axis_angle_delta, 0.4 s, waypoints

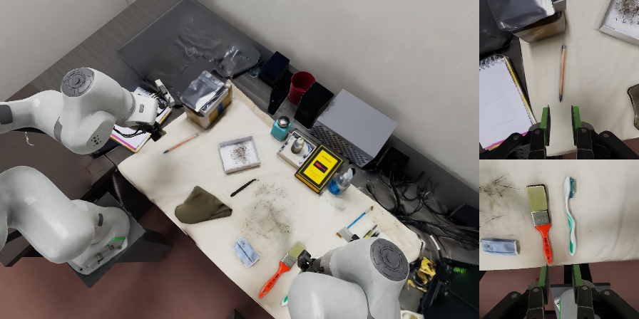R 315 -259 160, -21 4 -98, -5 -100 -3, 32. L 338 355 174, 26 -5 -97, -19 -98 0, 29. Camera 224 -91 987, 24 22 -94, 67 -74 0

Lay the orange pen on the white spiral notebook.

right position: 3.9 0.0 3.0; rotation: -0.90 0.38 0.21 1.8; gripper: 3.2
left position: 0.0 0.0 -7.0; rotation: 0.14 0.66 -0.73 4.9; gripper: 2.9
